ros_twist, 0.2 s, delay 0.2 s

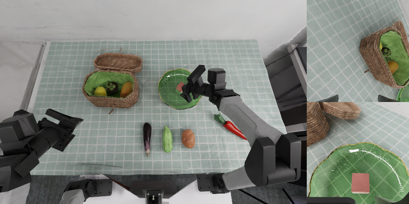R 441 -183 69, 52 58 -63, 72 -69 -4, 69. L 243 290 210, 57 6 -82, 70 -55 45, 74. Camera 149 0 755, 33 -1 -94, -4 -100 0

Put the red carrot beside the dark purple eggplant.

right_twist: {linear: {x: -0.065, y: -0.070, z: 0.030}, angular: {x: -0.19, y: 0.11, z: -0.03}}
right_gripper: {position: 0.069}
left_twist: {linear: {x: 0.000, y: 0.000, z: 0.000}, angular: {x: 0.00, y: 0.00, z: 0.00}}
left_gripper: {position: 0.074}
